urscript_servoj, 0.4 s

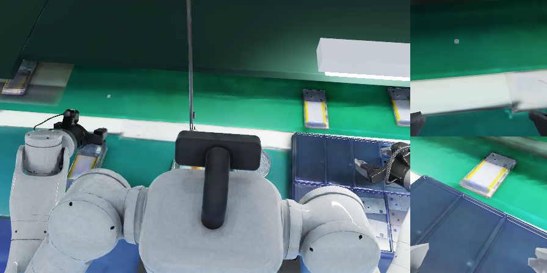R joints -114 -63 139 -111 2 30 72, 346 -412 131, 72 36 -59, 48 -88 5, 79. L joints 121 -59 -124 -125 -30 52 -18, 378 386 121, 76 -6 -64, -9 -100 0, 78. Camera -246 -12 1044, 56 5 -83, 10 -100 0
servoj([-1.9983, -1.1000, 2.4204, -1.9308, 0.0315, 0.5223, 1.2509]) # right
rq_move(0) # right
servoj([2.1187, -1.0247, -2.1574, -2.1742, -0.5306, 0.9131, -0.3175]) # left
rq_move(2) # left

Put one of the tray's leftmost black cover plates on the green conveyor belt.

servoj([-2.2508, -0.9057, 2.4609, -1.7632, 0.1833, 0.1699, 1.3422]) # right
rq_move(1) # left
